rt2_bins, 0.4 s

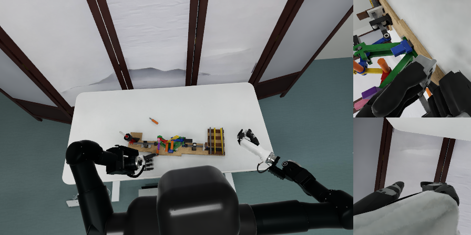R 391 -347 219, 94 -18 -29, 13 97 -18, 25, tips -18 140 186, -14 180 189, -25 143 149, -46 148 144, -68 151 138. L 351 98 52, 63 -70 -33, 9 49 -87, 11, tips 45 123 189, 46 177 195, 49 130 149, 69 135 140, 89 138 130. Camera -7 12 1143, 47 -3 -88, -7 -100 0

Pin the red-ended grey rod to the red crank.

0 128 128 128 128 128 128 181 128 128 128 128 128 128 128 128 128 128 128 128 128 128 128 133 128 128 128 128 128 255 128 128 128 128 128 128 128 128 128 128 128 128 128 128 128
